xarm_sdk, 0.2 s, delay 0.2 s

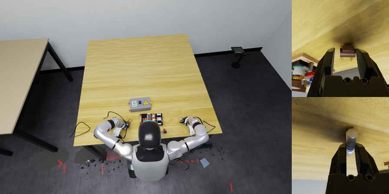R 294 -276 15, 43 21 -88, -45 90 0, 12. L 266 171 29, 30 -22 -93, 57 82 -1, 34. Camera -199 20 1181, 53 -1 -85, -3 -100 -1
right.set_servo_cartesian([293.7, -276.3, 14.5, -179.8, 28.6, -153.4])
right.set_gripper_position(120)
left.set_servo_cartesian([266.2, 171.0, 29.1, -179.5, 22.0, 145.1])
left.set_gripper_position(350)

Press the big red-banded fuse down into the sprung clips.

right.set_servo_cartesian([290.1, -256.1, 12.3, -180.2, 29.8, -153.1])
right.set_gripper_position(0)
left.set_servo_cartesian([277.2, 167.9, 13.7, -180.1, 22.9, 146.3])
left.set_gripper_position(342)
